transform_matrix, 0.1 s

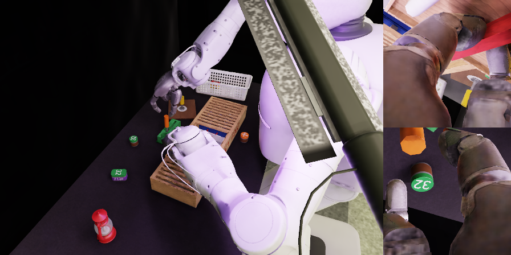R 515 13 138, -1 -1 -100, -100 10 1, 40, tips -51 -70 201, -48 -119 201, -26 -77 96, -5 -81 91, 14 -87 80. L 369 128 99, -9 -38 -92, 98 -18 -2, 8, tips -38 88 191, -38 103 191, -22 72 103, -2 75 100, 16 82 88. Camera 82 756 804, 30 -69 -66, -91 -40 1
right matrix: -0.098 -0.995 -0.007 0.515 -0.995 0.098 -0.011 0.013 0.011 0.006 -1.000 0.138; gripper: 0.040; thumb: -0.051 -0.070 0.201; index: -0.048 -0.119 0.201; middle: -0.026 -0.077 0.096; ring: -0.005 -0.081 0.091; little: 0.014 -0.087 0.080
left matrix: 0.161 0.983 -0.091 0.369 0.907 -0.183 -0.379 0.128 -0.389 -0.021 -0.921 0.099; gripper: 0.008; thumb: -0.038 0.088 0.191; index: -0.038 0.103 0.191; middle: -0.022 0.072 0.103; ring: -0.002 0.075 0.100; little: 0.016 0.082 0.088

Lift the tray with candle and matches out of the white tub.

right matrix: -0.098 -0.995 -0.006 0.515 -0.995 0.098 -0.011 0.013 0.011 0.005 -1.000 0.137; gripper: 0.043; index: -0.048 -0.118 0.200
left matrix: 0.175 0.982 -0.075 0.358 0.913 -0.191 -0.362 0.189 -0.369 -0.005 -0.929 0.092; gripper: 0.000; thumb: -0.038 0.087 0.191
